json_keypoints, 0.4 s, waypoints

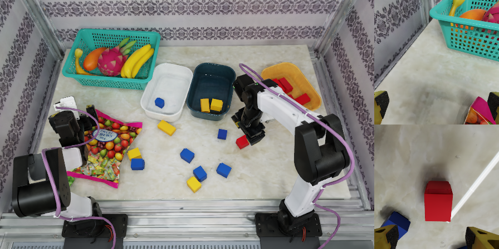R 294 -190 78, 0 1 -100, -87 -49 -1, 59. L 368 409 108, 88 32 -36, 32 -95 -4, 93. Camera -167 2 953, 49 1 -87, 0 -100 -1
{"right": {"points": [293.7, -190.9, 197.6, 328.6, -170.8, 77.8, 259.6, -209.6, 77.4]}, "left": {"points": [262.7, 371.2, 151.9, 386.2, 355.7, 106.1, 349.5, 462.5, 110.7]}}

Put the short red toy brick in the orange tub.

{"right": {"points": [294.6, -192.8, 187.3, 330.9, -172.8, 68.1, 262.2, -210.6, 66.6]}, "left": {"points": [262.7, 371.1, 151.9, 386.2, 355.7, 106.2, 349.6, 462.5, 110.8]}}
